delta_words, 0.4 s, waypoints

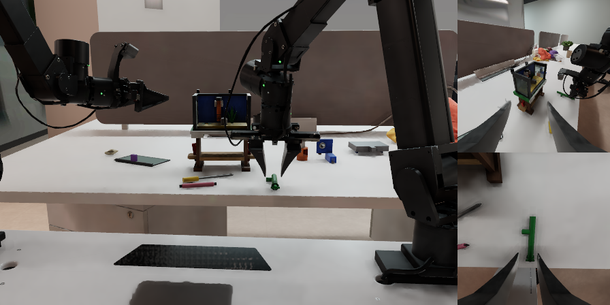R 90 226 796, 1 97 23, 100 1 -7, 29. L -153 85 875, 85 12 51, 51 0 -86, 59. Camera 264, 0 23 97, 100 0 0

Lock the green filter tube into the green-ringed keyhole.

R right 4 down 25 away 8 cw 1 tipright 1 close 1 L right 0 open 1
